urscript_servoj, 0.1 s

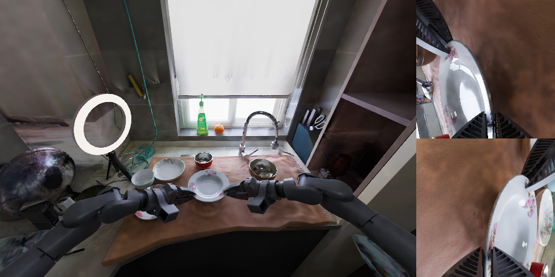R joints -47 -47 -19 -100 -48 40 29, 510 -62 53, 41 71 -57, 28 50 82, 8. L joints 63 45 6 -111 51 -31 -32, 494 99 53, 53 -63 -58, -37 44 -82, 9. Base. Camera 51 25 651, 84 0 -55, 0 -100 0
servoj([-0.8228, -0.8236, -0.3294, -1.7441, -0.8463, 0.6932, 0.5148]) # right
rq_move(237) # right
servoj([1.1008, 0.7848, 0.1127, -1.9310, 0.8835, -0.5439, -0.5607]) # left
rq_move(236) # left
set_base([0.000, 0.000, 0.0000])

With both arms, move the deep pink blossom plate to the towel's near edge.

servoj([-0.8323, -0.8286, -0.3242, -1.7576, -0.8393, 0.6877, 0.5214]) # right
rq_move(255) # right
servoj([1.1107, 0.7886, 0.1070, -1.9413, 0.8793, -0.5404, -0.5638]) # left
rq_move(255) # left
